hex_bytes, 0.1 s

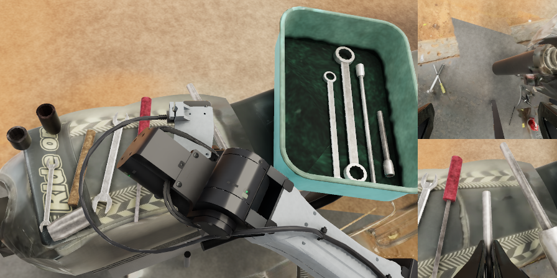R 35 557 259, -7 76 65, 99 0 11, 9. L -410 583 119, -13 89 44, 97 1 25, 98. Camera 752, 12 88 46, 99 -13 0

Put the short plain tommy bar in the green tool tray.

8358B482E7F780081AFFF800800800800800800000
